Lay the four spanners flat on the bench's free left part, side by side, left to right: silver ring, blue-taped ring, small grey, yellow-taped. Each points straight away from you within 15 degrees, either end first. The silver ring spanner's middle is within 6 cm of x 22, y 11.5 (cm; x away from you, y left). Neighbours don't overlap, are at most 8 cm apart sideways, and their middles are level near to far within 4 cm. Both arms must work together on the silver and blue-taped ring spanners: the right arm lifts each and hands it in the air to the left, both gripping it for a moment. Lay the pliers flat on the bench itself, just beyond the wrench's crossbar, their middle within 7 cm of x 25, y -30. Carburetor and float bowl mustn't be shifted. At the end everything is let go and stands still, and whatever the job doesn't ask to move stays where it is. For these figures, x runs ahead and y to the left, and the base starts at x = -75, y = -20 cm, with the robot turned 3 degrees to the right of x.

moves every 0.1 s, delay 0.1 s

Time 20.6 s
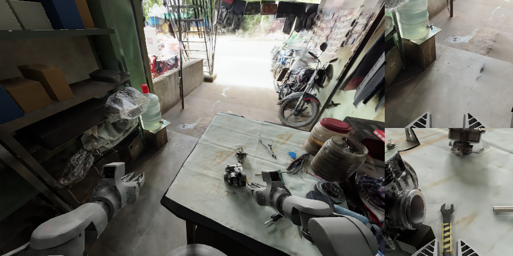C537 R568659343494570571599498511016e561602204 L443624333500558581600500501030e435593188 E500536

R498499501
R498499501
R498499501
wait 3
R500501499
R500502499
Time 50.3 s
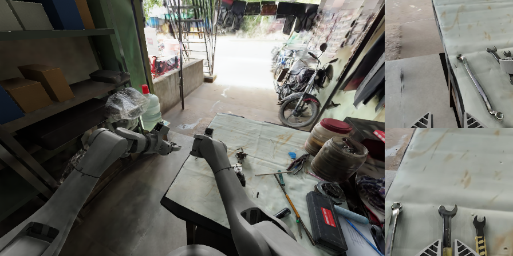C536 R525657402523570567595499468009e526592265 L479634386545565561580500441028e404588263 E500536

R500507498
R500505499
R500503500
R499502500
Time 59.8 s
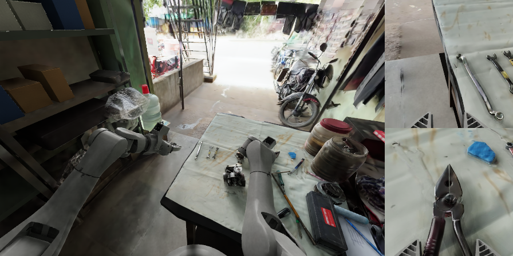C537 R607660382560570540557499418051e530593269 L479634386545565561580500441028e404588262 E500536

R500499500500501500513
R498490500500500500512
R497482498
R507468489500499500493
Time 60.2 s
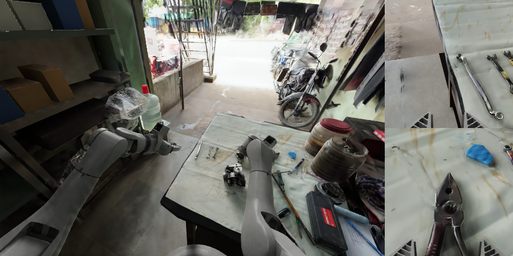C537 R607657382560570540556499417062e530593269 L479634386545565561580500441028e404588262 E500536

R518459481500498500493
R539476471499498501481
R556495465499498501486
R558507466499497500482
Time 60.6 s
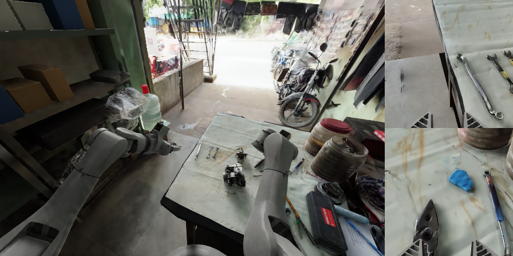C537 R617645374558570542558500418042e532594267 L479634386545565561580500441028e404588262 E500536

R551512470499497499490
R532522480498498499495
R515528489
R504521495
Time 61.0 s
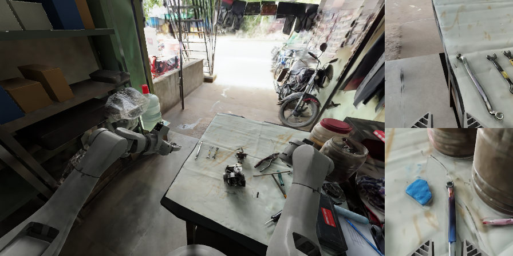C537 R634650366558569543560499420027e542600263 L479634386545565561580500441028e404588262 E500536

R501510496
R500504498
R499504499
R499504499
R499504499
R500503499
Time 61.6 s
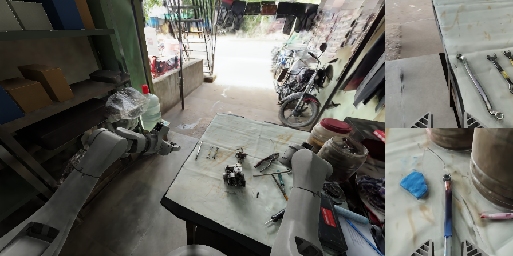C537 R634653365558570543561498420027e543601261 L479634386545565561580500441028e404588262 E500536

R500502499
hold
hold
R508506506
R516511512500501501500
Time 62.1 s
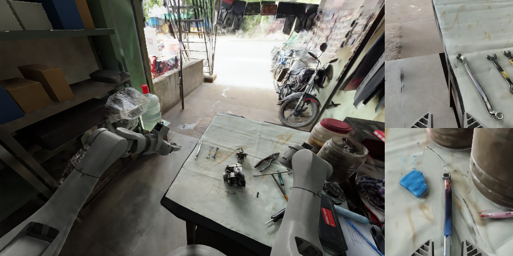C537 R635654365557570542561498421027e544601262 L479634386545565561580500441028e404588262 E500536

R521509517
R519506518
R512504511
R506502505
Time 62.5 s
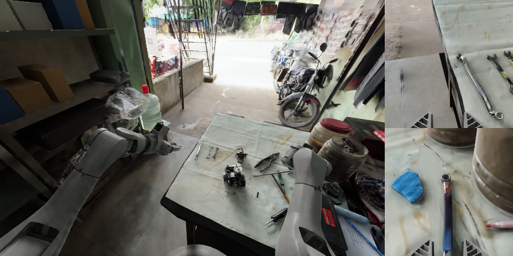C537 R641659369557571542560499420027e549601266 L479634386545565561580500441028e404588262 E500536

R501501502
R500501500
R498501499
R497502498
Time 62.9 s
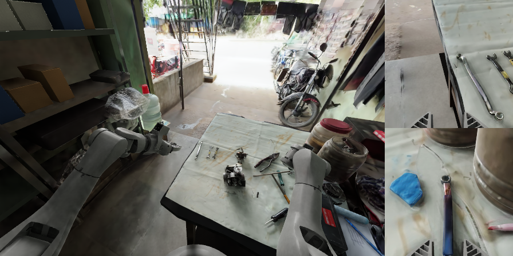C537 R641660370557571542560499420027e549601266 L479634386545565561580500441028e404588262 E500536

R497502499
R496503498
R495505498
R494506497
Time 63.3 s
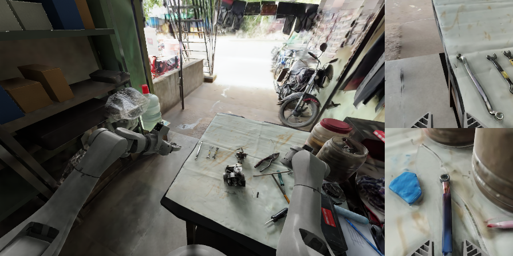C537 R641661369558570542559500419027e549601265 L479634386545565561580500441028e404588262 E500536

R493505497499500500473
R493505496499500500473
R491504500499498501490e501502495
R492504501499498501490e502502496
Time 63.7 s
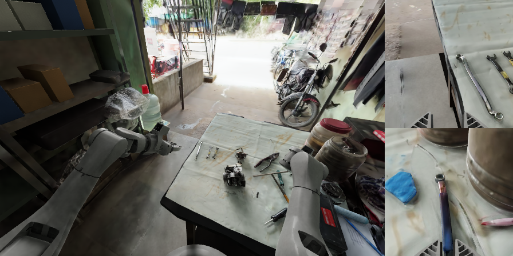C536 R641661368559569542558500419011e548601264 L479634386545565561580500441028e404588262 E500536

R493504501499499501490
R493504501
R493504501
R493504501
R493504501
R493504501
R493504501
R493504501
R495499502 L504499499501503500500
R497494504 L508498499502506501500
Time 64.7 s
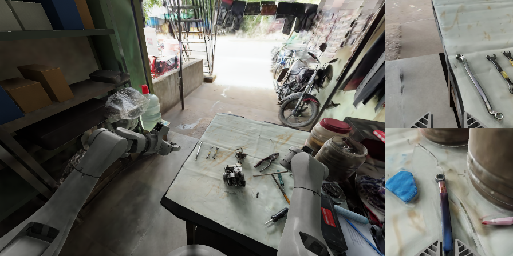C536 R641661368559569542558500419011e549602264 L479634386546565561580500440028e404587263 E500536

R505492510499498500490 L515495499503509502500
R517489514500497499490 L517493500504511503500
R512470511501490499490 L521490500506514503500
R503451506501484499490 L523489500507516503500
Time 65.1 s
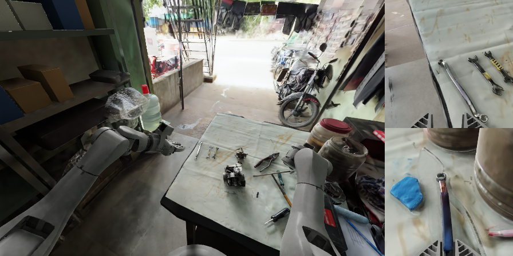C536 R642658372556570544563500422011e553601265 L486633384552564557571505430028e401584265 E500536

R489452502501477496490 L525488499507516504500
R477464501502472493490 L525488500507517504500
R465480500501469491490 L526487500508517504500
R462490499501469490490 L525486502508517504500
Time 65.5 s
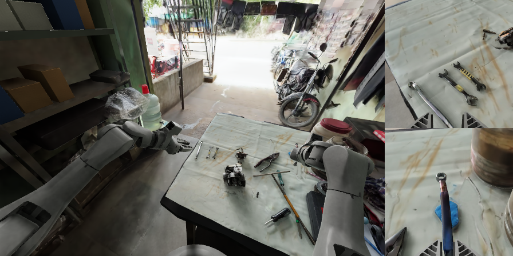C537 R635642375540566563585499447011e567604256 L497630382562562548552514416028e398577271 E500536

R459494500501469490490e563494437 L527486500507517503500
R458494500501469490490e565483444 L526485501508517503500
R457495500501468489490 L527486500508517504500
R454495501502468490490 L528487500507518504500
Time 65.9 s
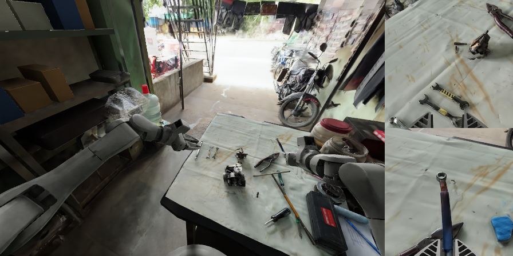C537 R617638376516561578599489488011e589602235 L508627380569562538529525408028e399571279 E500536

R455495502502468490490 L529485500507518503500
R455497502502468490490 L529484501508517503500
R455497502502468490490 L530486500508517503500
R454497502502468490490 L530489499507518503500
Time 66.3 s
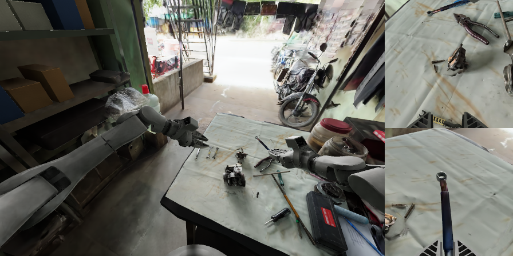C537 R598635377487557581592478531011e607590226 L518623379573563526505534406028e404566288 E500536

R454495503502468490490 L527492500506517503500
R455494504503469491490 L524494502506515502500
R456490508504469491490 L522498502505509501500
R456488509504468491490 L522501502503504501500
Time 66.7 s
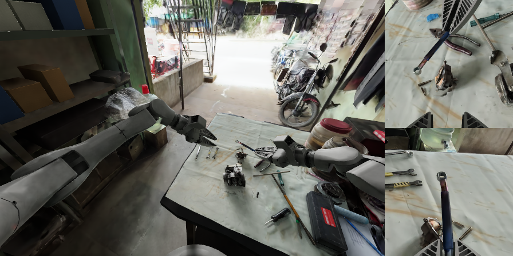C537 R578636376459559570567468567011e617581233 L528622378575564516484541410028e412563297 E500536

R459484511505469491490 L522505501
R461481514505470492490 L522507503
R469481514505477494490 L520511503
R477479517506484496490 L519512503
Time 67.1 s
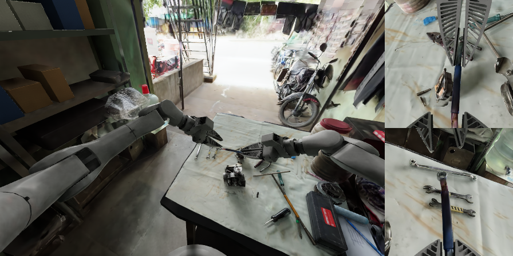C536 R560635376439563549530461587011e618578249 L536624379575564515482542411028e418563300 E500536

R486488510503491497490 L518512503
R493493506502495498490 L518512503
R498497503 L514509502
L510505501
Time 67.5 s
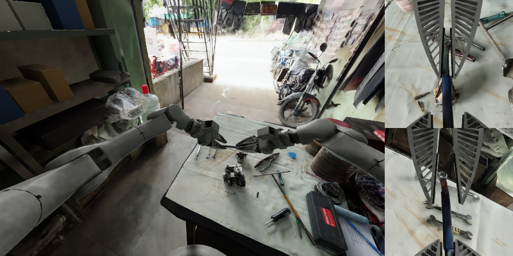C537 R555630379436563544518457589011e615578257 L542630380575564515482542411028e423564302 E500536

R499502500 L505502501
R499502500 L503500500
hold
hold
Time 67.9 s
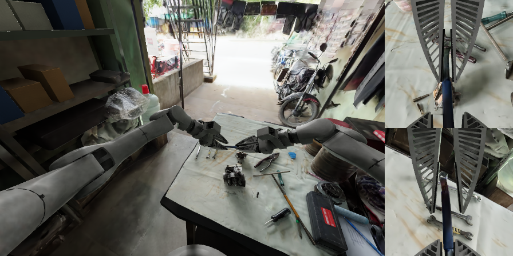C537 R555631379436563543517457589011e615578257 L543630381575564515482542411028e425564302 E500536

hold
hold
L501500500500501499472
L501500500500501499472
L500500500500500500489
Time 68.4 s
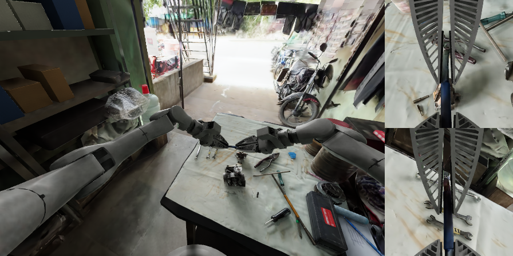C537 R555631379436563543517457588011e615578257 L544630380576564515481542411011e425564302 E500536

L500500500500500500489
L500500500500500500489
hold
hold
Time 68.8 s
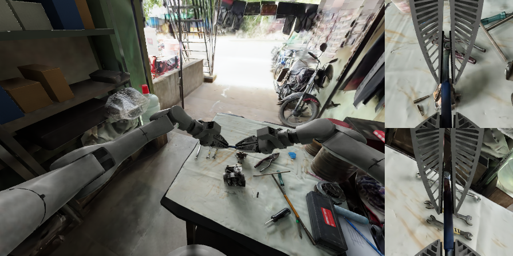C537 R555631379436563543517457588010e615578257 L544630381575564515481542411011e425564302 E500536

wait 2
R500500500500500500521
R500500500500500500521
R501499499500500500518 L491500502
R503497498 L482501504
R505494496 L474504508497492499490
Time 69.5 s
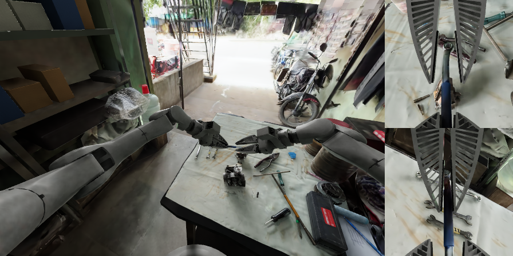C537 R555631379436563543517457589029e615578257 L542630381576564515481543411011e424564301 E500536

R507491495 L472507509495484497490
R511490493 L476512508492476496490
R514490491 L479516506490472496490
R517491490498502501500 L482517504490471496490
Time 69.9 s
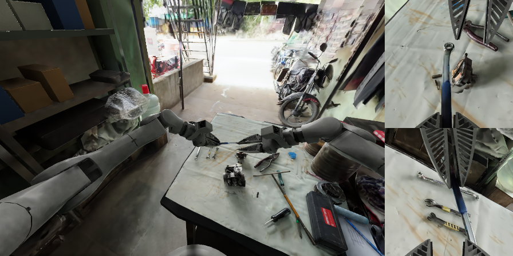C537 R559627377436563544517456588029e618576255 L533631386573561529506537407011e418570295 E500536

R519493489497503502500 L483518503490470496490
R519497490494506504508 L485517502490470495490
R519500491492508506508 L487517500489471494490
R520502493491510506509 L488517500489471494490
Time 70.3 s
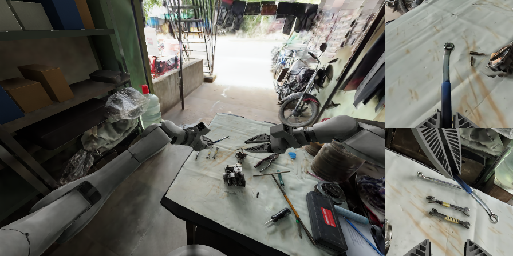C537 R565624374435563544523462589034e621573251 L525635391560561551547525415011e420582286 E500536

R520503493491510506506 L490517500489471494490
R520504493490510506508 L493516499490472494490
R521505493490510505506 L495516499490472494490
R521504494491510505509e499503495 L496517499490472494490
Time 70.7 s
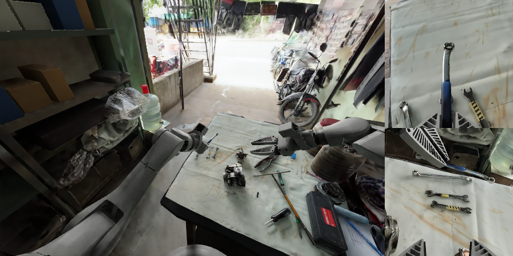C537 R573625372436563544538475589044e622571249 L519640395540564565580511441011e435593278 E500536

R521504494491510506507e498505495 L499517498490472494490
R518506494492509506508 L500523499492482495490
R517504495492509506505 L501530500495492496490
R515503495493508505506 L496531504498497499490
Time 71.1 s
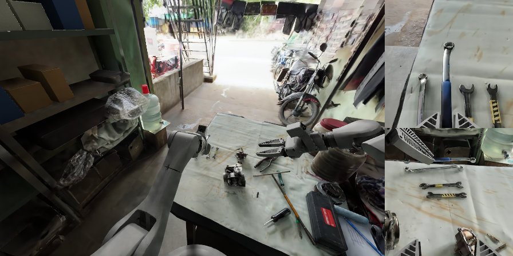C537 R580626370437563545550488586053e622572247 L516647397523569568595500468011e455598272 E500536

R513502496494506504500 L498530503
R510502496496505503500 L498522500
R509500498497504502500 L497515497
R506500499498503501500 L498509496e490502498
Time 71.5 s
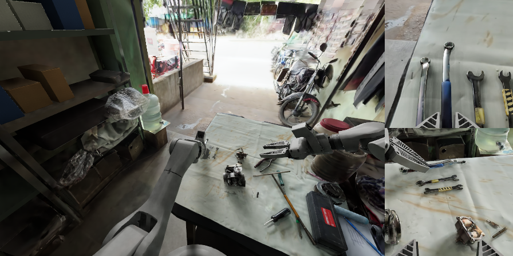C537 R584627368437563546557497582058e622572246 L515656398522570568595500469011e455598271 E500536

R504499500 L499508496e490501500
R503499501 L495505499
R502499501 L497503499
R501498501 L499502499
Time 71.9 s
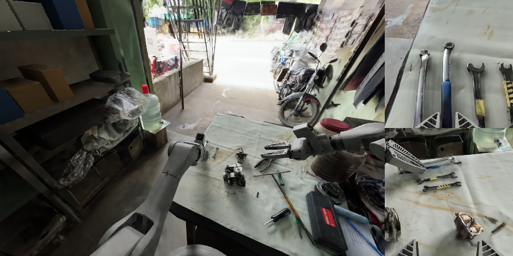C537 R585627368438564546558498581058e622571246 L515659397522570568595499469011e452599271 E500536

R501498501
R501498501
hold
hold
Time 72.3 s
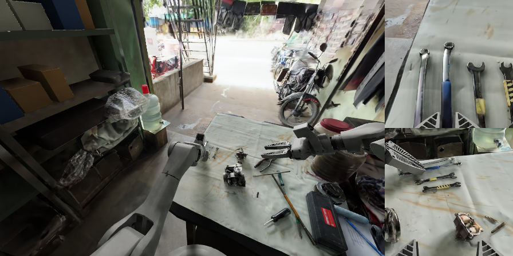C537 R585627368438564546558498581058e622571246 L515659397522570568595499469011e452599271 E500536

L500501499500500500514
L500500499500500500512
L499492495500500500511
L497484491
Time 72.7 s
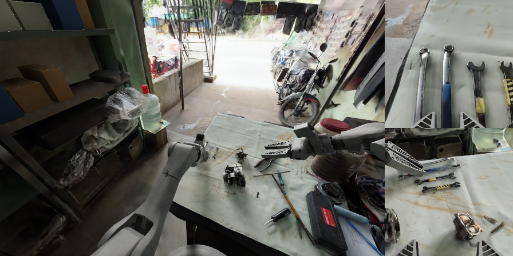C537 R586627368438564546558498581058e622571246 L515658397522570568595499469021e452599270 E500536

L494472480500500500512
L491462472501500500512
L490461468501500500526e493509481
L489465468501500500521e490508482
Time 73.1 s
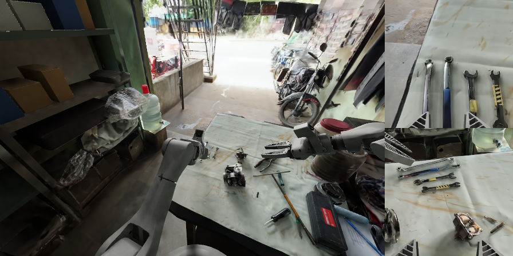C537 R586627368438564546559498581058e622571246 L513645390523568569595499469036e451601266 E500536

L490476477501500500518
L492486484501500501509
L491495494501499502505
L495498499
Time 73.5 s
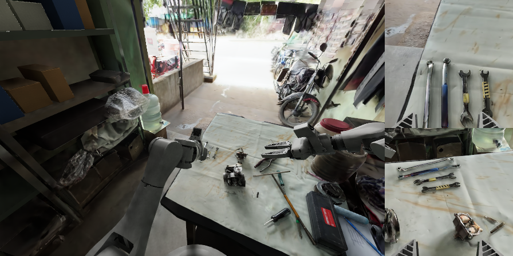C537 R586627368438564546559498581058e623571246 L510636381523567570595499470058e445602263 E500536

hold
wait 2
R498504494499506501500
R495508488499512501500
R488524471496520500495
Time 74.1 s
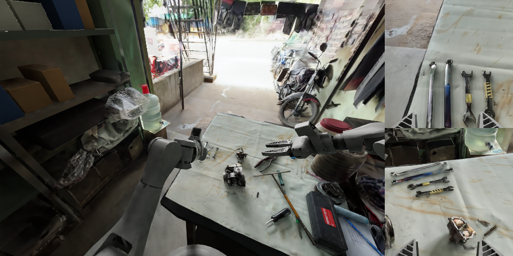C537 R586625369441562551564497577058e622572242 L510636381523567571595499470059e444602263 E500536

R485532462495525500495
R481538452494528501492
R482534454495530502495
R482528458496530502492
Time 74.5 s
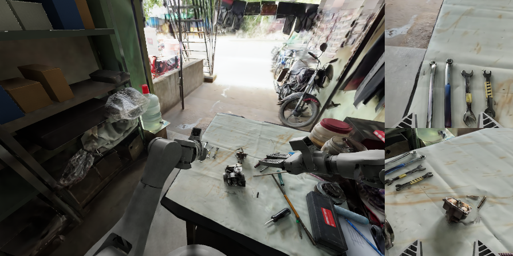C537 R583634358464565567587498549049e614581220 L510636381523567571595499470059e444602263 E500536

R483523462497530501495e426546461
R480522463497530502493e414541467
R481518466498531502495
R482516469499531502492
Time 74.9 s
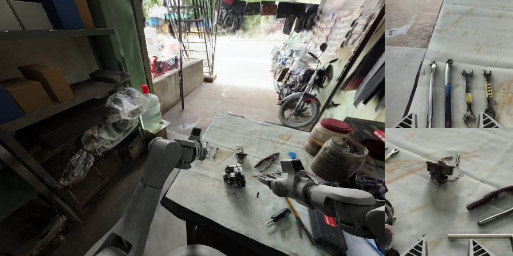C537 R578644343496568573600499507038e587596204 L510636381523567571595500470059e444603263 E500536

R485517468499531502495
R488516470500529502494
R489515472499527501500
R493513480499519501500
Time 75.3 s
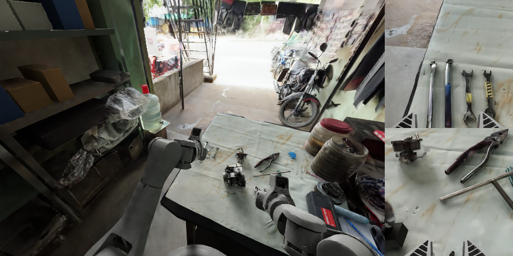C537 R573651330525569568594499467028e556597193 L510636381523567571595500470059e444602263 E500536

R495508488500512501500
R498503495500506500500e474492498
R498501499e480495500
R494502500
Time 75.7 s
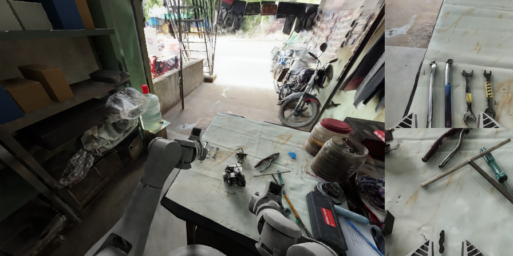C537 R573653326535569563588498453027e545594191 L510636381523567571595500470059e444603263 E500536

R496500501
R496499502
R496499502
R497499501
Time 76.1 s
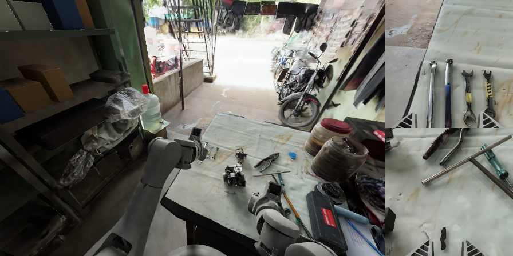C537 R572654325535570562588499453027e543593191 L510636381523567571595500470059e444603263 E500536

hold
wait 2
R505505511
R511510522500502501500
R514511527e488514531
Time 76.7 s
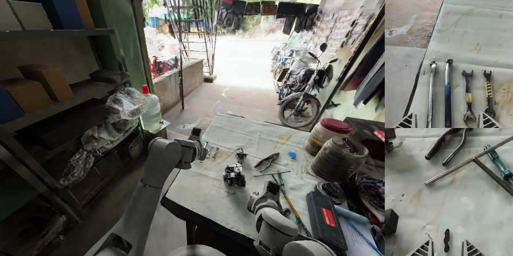C537 R573655328535570563588499452027e542594193 L510636381523567571595500470059e444603263 E500536

R511510527500502501500e488511530
R508508516
R504505507
R502504500
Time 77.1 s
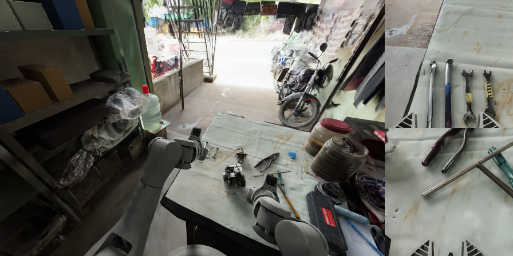C537 R575659335535571562587500451027e539598202 L510636381523567571595500470059e444603263 E500536

R502504498
R501504497
R499505496
R498505496
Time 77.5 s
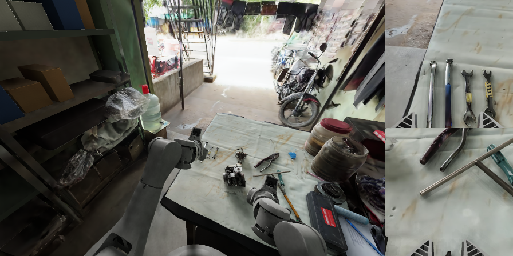C537 R576660335536570562587500450027e540598201 L510636381523567571595500470059e444603263 E500536

R498505496
R498505496
R498505496
R498505495500500499479
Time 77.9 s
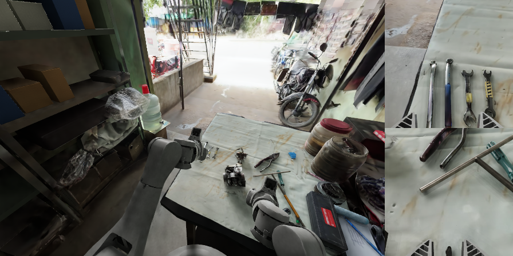C537 R575661334536570562587500450027e540597200 L510636381523567571595500470059e444603263 E500536

R497504494499499500479
R496504496499499501493
R497504497
R499503498
